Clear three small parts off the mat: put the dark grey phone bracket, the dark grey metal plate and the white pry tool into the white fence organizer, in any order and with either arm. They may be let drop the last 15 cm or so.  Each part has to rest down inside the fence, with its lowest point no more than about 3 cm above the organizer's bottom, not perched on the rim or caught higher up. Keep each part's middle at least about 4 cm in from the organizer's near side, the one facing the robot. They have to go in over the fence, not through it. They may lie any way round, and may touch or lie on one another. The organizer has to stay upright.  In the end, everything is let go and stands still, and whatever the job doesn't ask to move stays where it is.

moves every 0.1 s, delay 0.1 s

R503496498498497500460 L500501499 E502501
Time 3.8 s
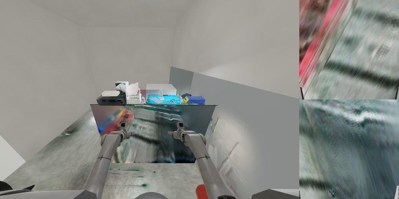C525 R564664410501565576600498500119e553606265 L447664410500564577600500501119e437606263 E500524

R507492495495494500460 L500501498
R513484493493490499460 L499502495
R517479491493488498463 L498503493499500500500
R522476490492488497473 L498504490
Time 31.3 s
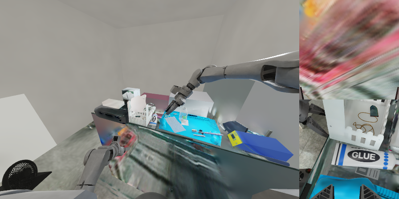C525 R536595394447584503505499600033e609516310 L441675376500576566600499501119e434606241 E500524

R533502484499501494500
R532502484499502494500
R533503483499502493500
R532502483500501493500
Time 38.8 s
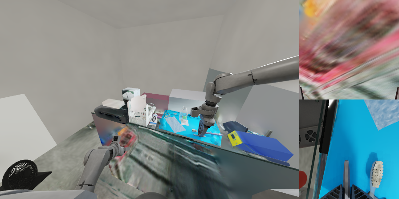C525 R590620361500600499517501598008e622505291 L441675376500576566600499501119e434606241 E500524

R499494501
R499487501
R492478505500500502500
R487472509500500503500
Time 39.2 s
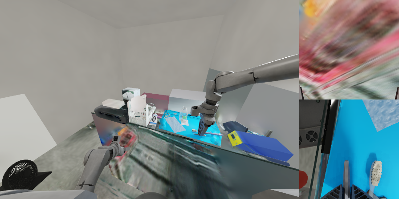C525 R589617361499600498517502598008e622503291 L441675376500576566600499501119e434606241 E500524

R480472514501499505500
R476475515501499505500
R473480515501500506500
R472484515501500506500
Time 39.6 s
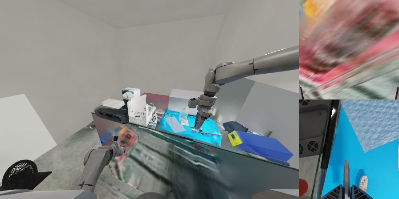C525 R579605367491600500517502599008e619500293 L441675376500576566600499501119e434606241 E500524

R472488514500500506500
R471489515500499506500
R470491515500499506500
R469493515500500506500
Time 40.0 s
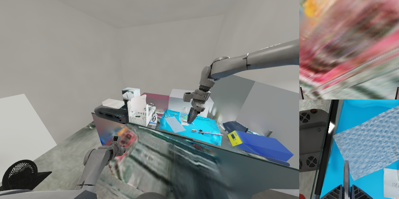C525 R568600373482598501516502599008e616500297 L441675376500576566600499501119e434606241 E500524

R469494515500500506500
R469495515500499506500
R469496515500499506500
R468497515499500506500
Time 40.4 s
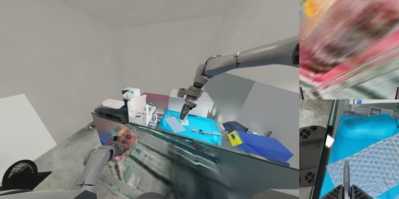C525 R555596380474597502516503599008e611501303 L441675376500576566600499501119e434606241 E500524

R468497515499500505500
R468498515500499505500
R467499514500499506500
R467499515500500506500
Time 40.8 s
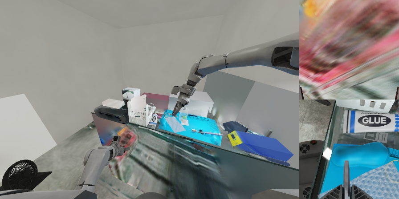C525 R542594386466594502515504599008e605504309 L441675376500576566600499501119e434606241 E500524

R467500515500500505500
R467500516500499505500
R466500516500499505500
R466500514500500506500
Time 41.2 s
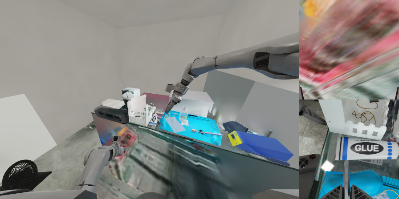C525 R531593392460592502515504599008e599506314 L441675376500576566600499501119e434606241 E500524

R466500514500500506500
R466501515500499506500
R465501514500499507500
R465501513500499507500
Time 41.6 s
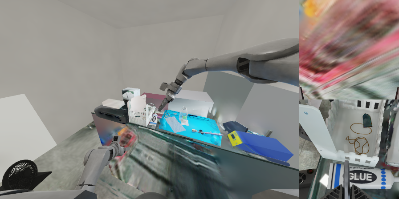C525 R516592400451587503514504599008e591512320 L441675376500576566600499501119e434606241 E500524

R466501513500499507500
R465501513500499508500
R464503513499500510500
R464504512499500511500
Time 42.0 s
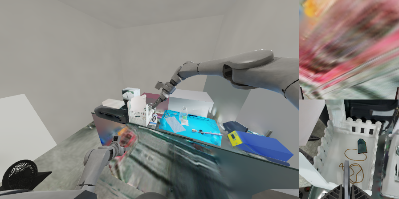C525 R503590406441581503513505599008e583518323 L441675376500576566600499501119e434606241 E500524

R478505505500499507500
R482509503500499506500
R479509506500500508500
R479511506499500507500
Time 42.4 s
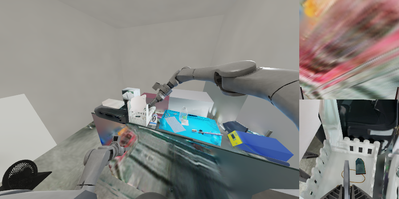C525 R496592409434575503512506599008e579525325 L441675376500576566600499501119e434606241 E500524

R487508503499500504500e488517502
R491509500
R496514500500500501500
R496513500
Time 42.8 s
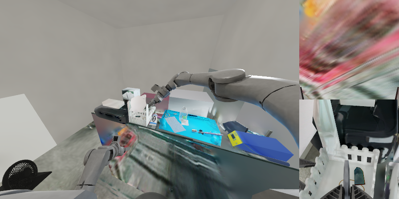C525 R491595410430572503512507599008e575531326 L441675376500576566600499501119e434606241 E500524

R496510500500499502500
R497508501
R497508500
R497507500
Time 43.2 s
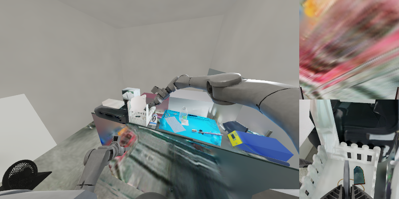C525 R490599411429571503511507599008e574534326 L441675376500576566600499501119e434606241 E500524

R497506500
R496506499
R496505499
R498504500
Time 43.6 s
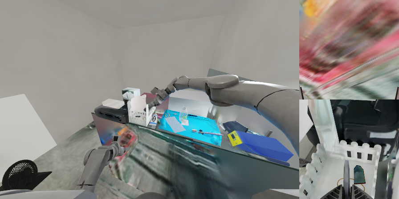C525 R490600411429570503511507599008e573535326 L441675376500576566600499501119e434606241 E500524

R499502500
R498501500
R498501500
R498501499
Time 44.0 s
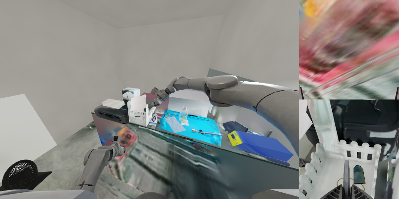C525 R489601411429570503511507599008e572536326 L441675376500576566600499501119e434606241 E500524

hold
hold
hold
hold
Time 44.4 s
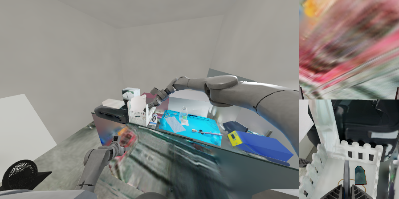C525 R489601410429570502510507599008e572536326 L441675376500576566600499501119e434606241 E500524

R501501501500501501514
R501501500500500501514
R500500499499500500509
hold
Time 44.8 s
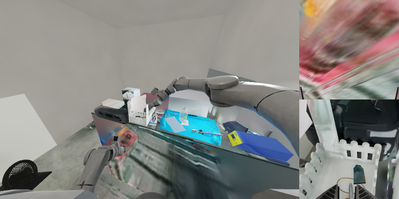C525 R489601411429570503511507599020e573536326 L441675376500576566600499501119e434606241 E500524

hold
hold
hold
hold
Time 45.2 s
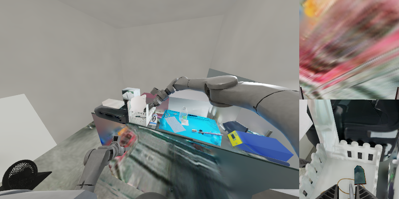C525 R489601411429570503511507599021e572536326 L441675376500576566600499501119e434606241 E500524

hold
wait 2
R508498498502498498522
R517497496504496496522
R528495496507494494511
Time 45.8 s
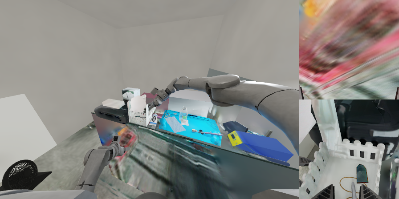C525 R492601409431572502508506600040e576534325 L441675376500576566600499501119e434606241 E500524

R533493495508492493500
R535491495508491493500
R534492493508491493500
R534493492507491493500
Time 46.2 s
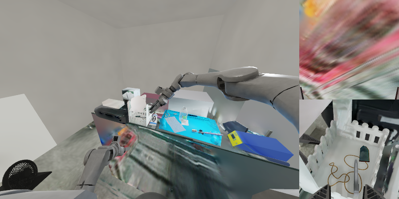C525 R504599406437578501498496600041e585528323 L441675376500576566600499501119e434606241 E500524

R534492493507491493500
R534494492507491492500
R534494491506491493500
R533494490506490493500
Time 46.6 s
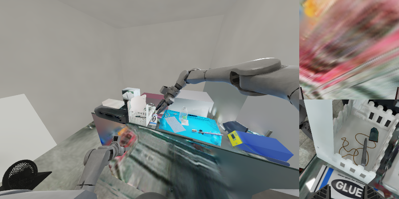C525 R519597402447585501483488598041e594521320 L441675376500576566600499501119e434606241 E500524

R534496491506490493500
R533496490505491493500
R534497489505491493500
R533498489505490494500
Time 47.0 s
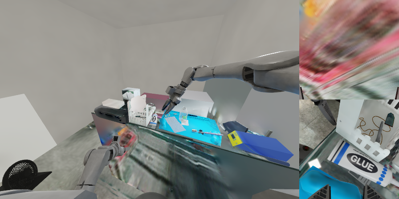C525 R533596398456590501469484594041e600517316 L441675376500576566600499501119e434606241 E500524

R533498489505490494500
R533500488504491493500
R532500487504491493500
R532501487504490494500
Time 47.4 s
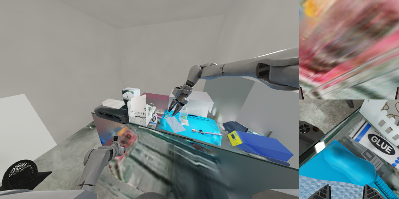C525 R547596393464593501455482588041e606514311 L441675376500576566600499501119e434606241 E500524

R533501487503490494500
R533502488503490494500e509487489
R533502488503490494500e508486489
R528496491504489494500
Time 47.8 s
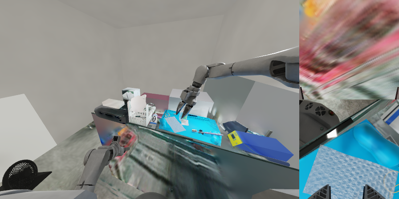C525 R559598387472596500444484581041e611511307 L441675376500576566600499501119e434606241 E500524

R531501490504489493500
R532504488503489494500
R531504489502489494500
R532506489501489494500e503490494
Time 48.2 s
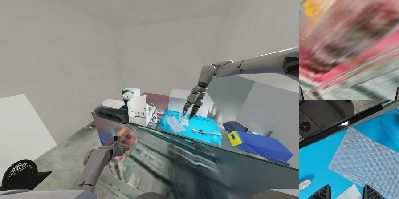C525 R573599383482598500429487570041e614508303 L441675376500576566600499501119e434606241 E500524

R534506489501489493500e502488494
R530501494503488493500
R530505492502488494500
R518505494500493497500
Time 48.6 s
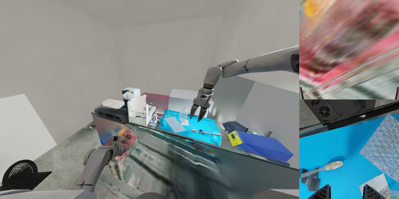C525 R587602378492600500418493557041e615506301 L441675376500576566600499501119e434606241 E500524

R516506495500494497500e498493500
R519509494500493496500e498491499
R517504497501492496500
R510503498501495497500
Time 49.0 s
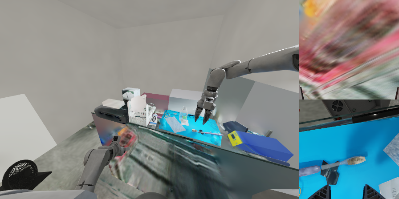C525 R594604376497600500414497550041e615505300 L441675376500576566600499501119e434606241 E500524

R508506497500497498500
R508508497500497499500
R508509497499497499500
R506508497e498498502
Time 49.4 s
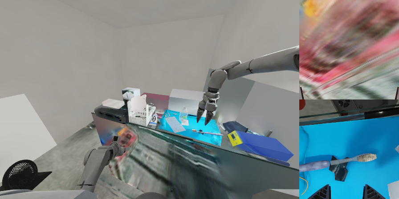C525 R596606376499600500412499547041e616505300 L441675376500576566600499501119e434606241 E500524

R504507498500498499500e498497501
R503503499500497499500
R503504499
R504505499500498499500
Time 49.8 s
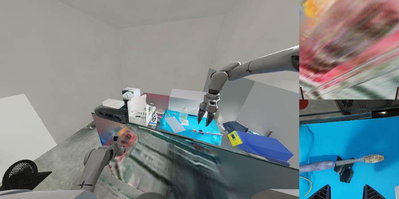C525 R598608375499600499411500546041e616505300 L441675376500576566600499501119e434606241 E500524

R503505498
R501504498
R501502500
hold
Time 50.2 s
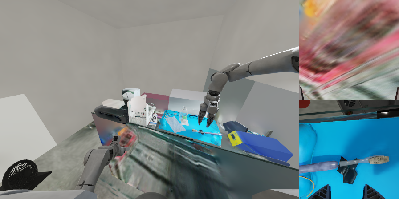C525 R599609374500600499410500544041e616505300 L441675376500576566600499501119e434606241 E500524

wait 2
R499509499
R498516497500500499500
R498512496
R499511496
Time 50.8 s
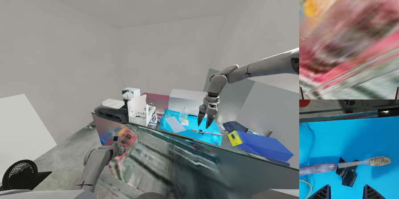C525 R598612374501600500410501544041e616506300 L441675376500576566600499501119e434606241 E500524

R500513497
R500514497
R500510497
R500508497
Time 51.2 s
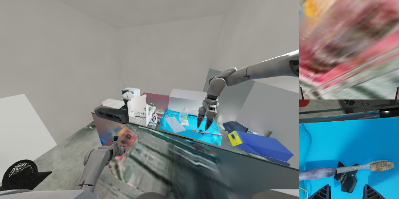C525 R598617374501600500410501544041e616507300 L441675376500576566600499501119e434606241 E500524

R501508498
R501508498
R501507498
R500506498
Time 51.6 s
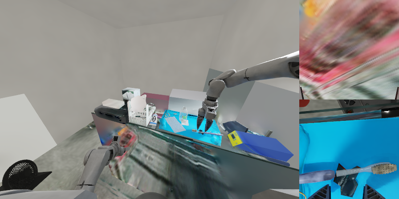C525 R598619373501600500410501544041e617508300 L441675376500576566600499501119e434606241 E500524

R500506498
R500505498
R500505498
R501505498
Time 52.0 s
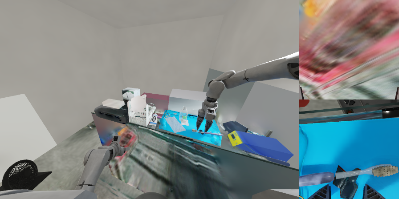C525 R598620373501600500410501544041e617508300 L441675376500576566600499501119e434606241 E500524

R501504498
R501503499
R501502499
hold
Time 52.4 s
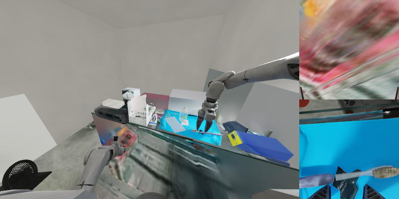C525 R598621373501600500410501544041e617509300 L441675376500576566600499501119e434606241 E500524

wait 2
R500501498
R499501497
R499501497
R499501498
R499501498
